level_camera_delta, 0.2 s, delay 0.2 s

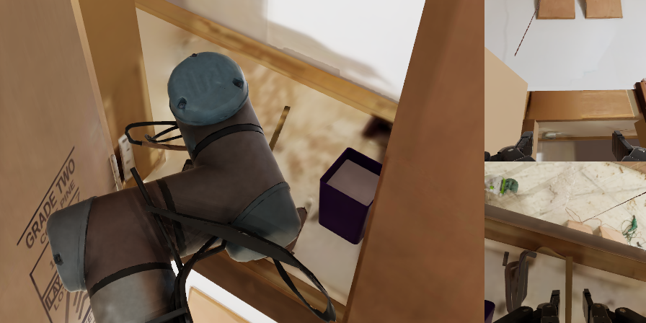R -6 724 525, 10 96 26, -94 1 33, 28. L -431 663 428, 46 52 72, -83 -3 56, 88. Camera 764, 0 77 64, 100 0 0

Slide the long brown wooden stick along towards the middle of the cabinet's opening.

R500503504500499500499
